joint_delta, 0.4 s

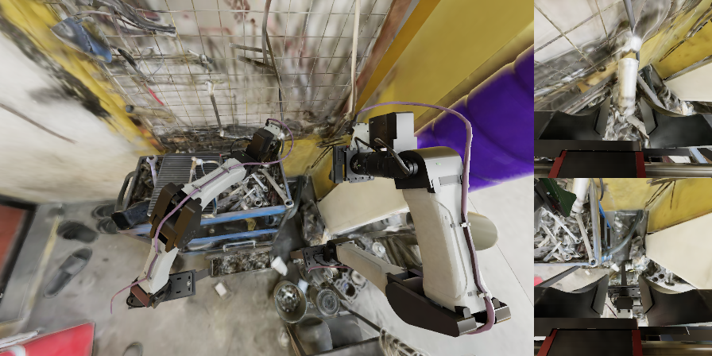R joints 1 69 87 -78 2 2, 230 -312 281, 51 -3 -86, -4 -100 1, 59. L joints -46 136 111 -9 -9 -6, 460 -134 101, 68 -48 -55, -58 -82 0, 61. Camera 50 -6 731, 40 -15 -90, -17 -98 8

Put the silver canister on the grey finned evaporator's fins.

R492507512496484501501 L501548552502503507501
